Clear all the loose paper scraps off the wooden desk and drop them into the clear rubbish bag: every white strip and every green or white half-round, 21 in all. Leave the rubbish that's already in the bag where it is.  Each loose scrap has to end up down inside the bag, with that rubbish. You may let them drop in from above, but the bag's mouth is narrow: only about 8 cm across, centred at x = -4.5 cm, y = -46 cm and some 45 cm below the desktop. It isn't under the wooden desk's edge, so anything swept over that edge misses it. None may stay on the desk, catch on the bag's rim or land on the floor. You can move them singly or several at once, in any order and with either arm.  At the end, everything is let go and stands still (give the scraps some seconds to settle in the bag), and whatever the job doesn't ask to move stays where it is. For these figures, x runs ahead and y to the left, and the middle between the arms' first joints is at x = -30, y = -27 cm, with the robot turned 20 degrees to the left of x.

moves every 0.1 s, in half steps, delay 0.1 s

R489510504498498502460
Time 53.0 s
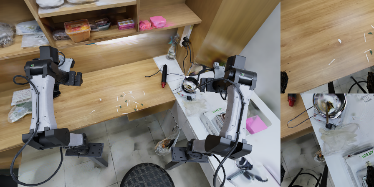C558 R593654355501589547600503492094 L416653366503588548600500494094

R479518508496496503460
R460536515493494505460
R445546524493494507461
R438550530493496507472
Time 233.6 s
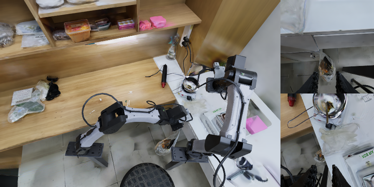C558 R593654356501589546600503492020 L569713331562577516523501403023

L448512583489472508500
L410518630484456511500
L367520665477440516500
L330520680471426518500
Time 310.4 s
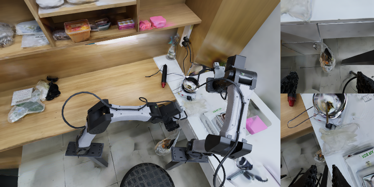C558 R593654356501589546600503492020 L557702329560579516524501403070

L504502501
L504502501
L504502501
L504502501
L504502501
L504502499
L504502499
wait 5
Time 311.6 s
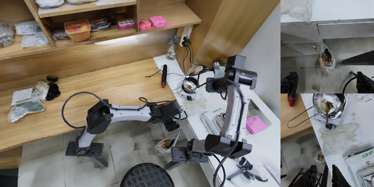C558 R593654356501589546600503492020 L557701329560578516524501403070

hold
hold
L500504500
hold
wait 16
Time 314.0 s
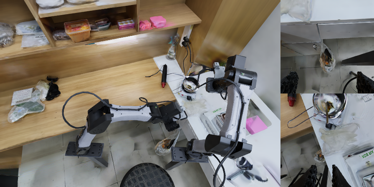C558 R593654356501589546600503492020 L557702329560578516524501403070

hold
hold
hold
hold
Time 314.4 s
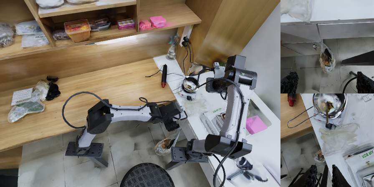C558 R593654356501589546600503492020 L557702329560578516524501403070

done
